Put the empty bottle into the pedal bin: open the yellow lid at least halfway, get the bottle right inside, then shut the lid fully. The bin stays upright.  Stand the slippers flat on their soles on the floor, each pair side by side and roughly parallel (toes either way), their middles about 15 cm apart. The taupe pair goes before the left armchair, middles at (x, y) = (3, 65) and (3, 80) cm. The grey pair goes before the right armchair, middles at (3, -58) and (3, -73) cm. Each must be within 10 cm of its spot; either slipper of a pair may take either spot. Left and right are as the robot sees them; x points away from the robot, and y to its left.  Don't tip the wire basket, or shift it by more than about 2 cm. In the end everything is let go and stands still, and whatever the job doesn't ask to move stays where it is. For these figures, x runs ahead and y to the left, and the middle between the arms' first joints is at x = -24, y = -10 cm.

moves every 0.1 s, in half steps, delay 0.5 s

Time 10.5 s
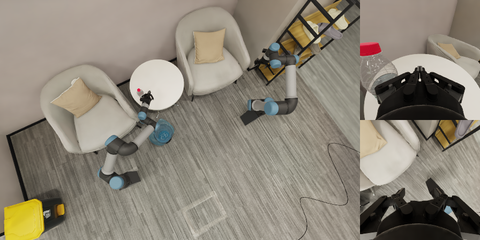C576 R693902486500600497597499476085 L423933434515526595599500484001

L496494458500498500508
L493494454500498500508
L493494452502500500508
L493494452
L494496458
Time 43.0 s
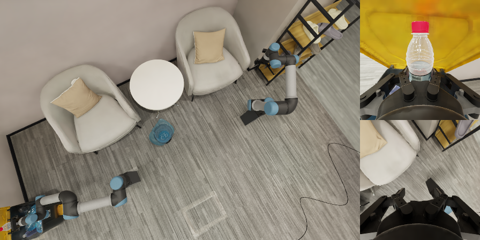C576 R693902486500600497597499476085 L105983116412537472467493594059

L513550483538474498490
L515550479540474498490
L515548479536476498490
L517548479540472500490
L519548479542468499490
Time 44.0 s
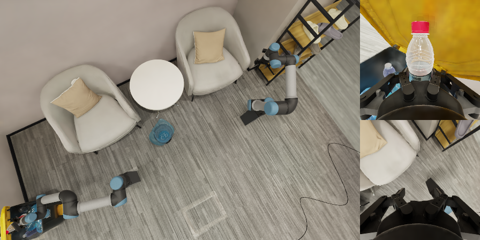C576 R693902486500600497597499476085 L107994114419549468447462575059

L520532499552458501490
L520530499550456501490
L520530499552456501490
L518530499550454501490
L518528497548454501490
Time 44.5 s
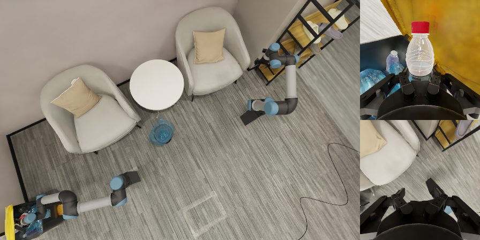C576 R693902486500600497597499476085 L110999112426557466434445551059

L518528497546452503490
L516526495544450505490
L516524495544450505490
L516524493542448505490
L514524495542448505490
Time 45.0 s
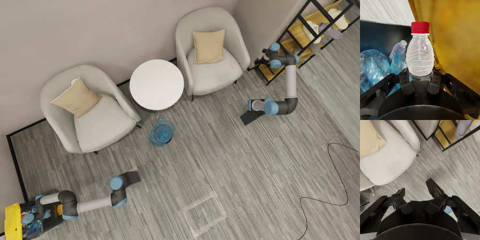C576 R693902486500600497597499476085 L113999112433566467427435519059

L514524495542448505490
L514526495542448505490
L516528495542448505490
L516534495541448508490
L514538495539446510490
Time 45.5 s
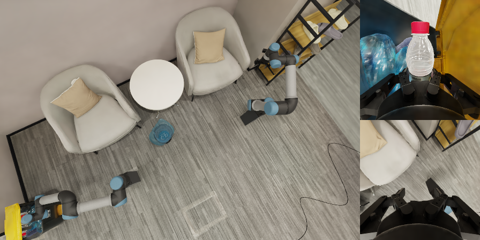C576 R693902486500600497597499476085 L115999112440572467428433484059

L514540497539446510490
L512542497537446512490
L510536497527458508490
L510536497525458509490
L510536497525460509490
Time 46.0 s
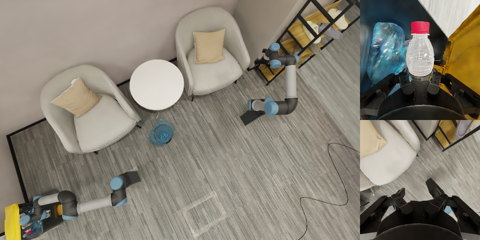C576 R693902486500600497597499476085 L117999111446577468439437452059

L510534499522464507490
L508534500522466507490
L508534502520466507490
L508534500520468507490
L508532500516472505490
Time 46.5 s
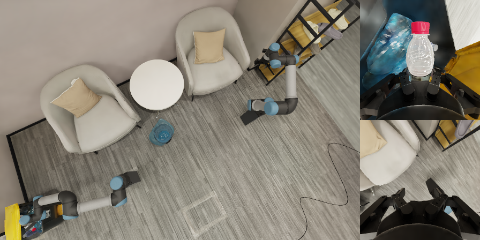C576 R693902486500600497597499476085 L118999110449580468458444428059

L506530502512480503490
L506530502508486502490
L506528502506492500490
L504528502504494498490
L504528502
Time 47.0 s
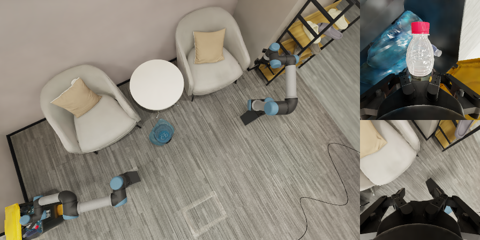C576 R693902486500600497597499476085 L119999110451581468475451416059

L504528502
L504526502502496498490
L504526502
L504526502
L504526502
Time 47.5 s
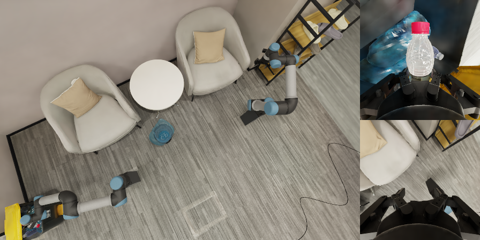C576 R693902486500600497597499476085 L119999110452581468482455413059

L504526502502498500490
L504526502
L504524502
L504526502
L504526502502498498490
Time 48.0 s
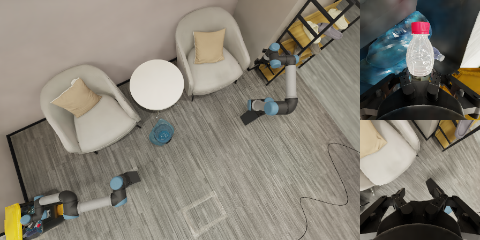C576 R693902486500600497597499476085 L119999110452582467483455412059

L504526502
L504522502
L504520502
L504518502
L504518502
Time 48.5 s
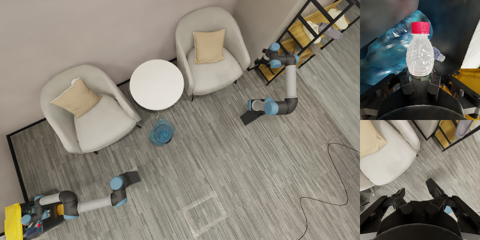C576 R693902486500600497597499476085 L119999110452581467484455412059

L504516502
L504512502
L502508502
L502504500
hold
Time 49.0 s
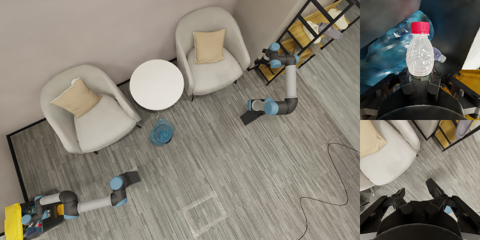C576 R693902486500600497597499476085 L119999110452582468485456412059

hold
hold
L500498500500500500522
L498498500500500500522
L498496500500500500522
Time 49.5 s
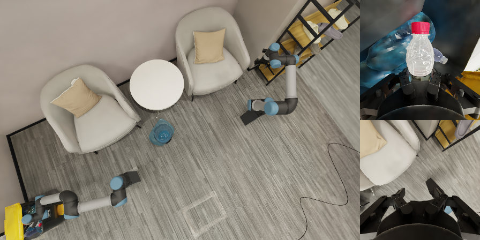C576 R693902486500600497597499476085 L120999110453582468484456411059

L498496500500500500522
L498496500500500502515
hold
hold
hold
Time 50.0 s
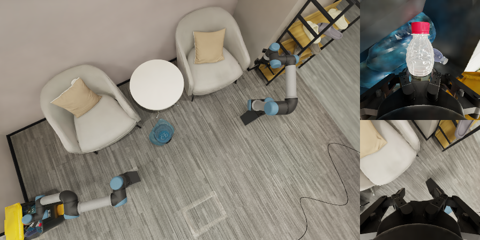C576 R693902486500600497597499476085 L120999110453582468484456411062

hold
hold
hold
hold
hold
